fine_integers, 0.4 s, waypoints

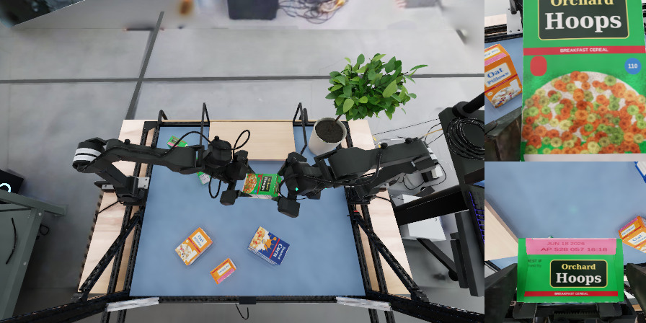R -37 -95 256, 13 52 -84, -97 26 1, 79. L -14 -18 203, -21 -82 -54, -97 25 -1, 70. Camera -252 15 920, 41 0 -91, 0 -100 0
-3709,-9500,25632,-16170,21035,4790,7943,-1444,-1792,20309,13620,-17754,7593,7011

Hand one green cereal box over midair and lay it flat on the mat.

-4589,-17403,31329,-16123,21071,4785,7980,-1434,-1809,20298,13580,-17707,7647,6574
